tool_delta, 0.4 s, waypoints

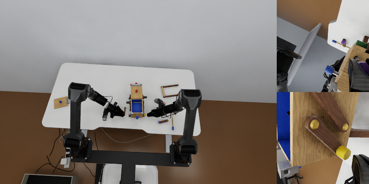R 102 1108 396, -82 57 -2, 57 81 13, 0. L -86 1090 393, 84 46 -29, 7 45 89, 15. Camera 1200, 2 89 46, 100 -2 0

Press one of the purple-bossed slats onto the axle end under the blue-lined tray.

R500500500 L507510520504488472485
